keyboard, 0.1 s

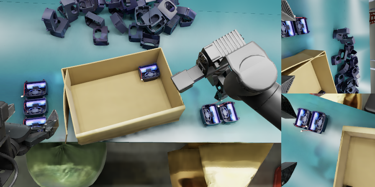R 278 694 333, 24 97 8, -45 4 89, 91. L -233 649 222, 11 60 80, 99 -2 -13, 108. Camera 850, 7 92 38, 100 -8 0

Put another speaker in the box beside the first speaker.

R> d20 f17 s8 i1 e3 j1
